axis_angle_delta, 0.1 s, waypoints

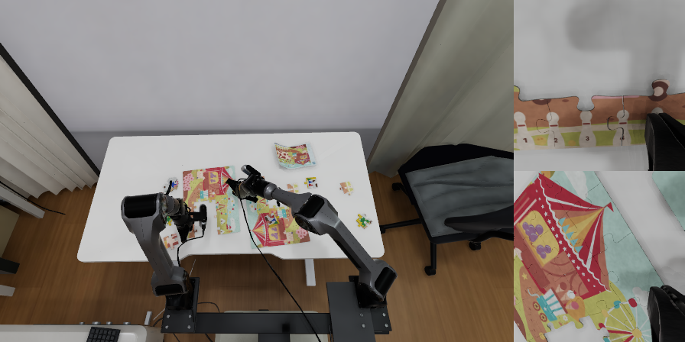R 385 137 42, 29 34 -90, -44 -79 -44, 0. L 238 328 23, 0 0 -100, -99 -12 0, 0. Camera -142 33 1144, 50 2 -87, -1 -100 -2

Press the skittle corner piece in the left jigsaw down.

right position: 1.0 2.0 -1.5; rotation: 0.23 -0.68 0.70 4.4
left position: 0.2 0.0 -0.4; rotation: 0.24 -0.48 0.85 0.6
